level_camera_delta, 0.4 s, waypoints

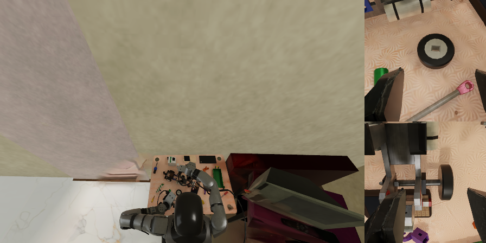R 81 1074 367, 1 100 -1, 36 1 93, 53. L -26 1106 238, 51 61 61, 77 1 -64, 61. Camera 1145, 2 77 64, 100 -2 0

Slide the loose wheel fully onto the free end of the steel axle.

R501519501500500500499 L514516516501498500501
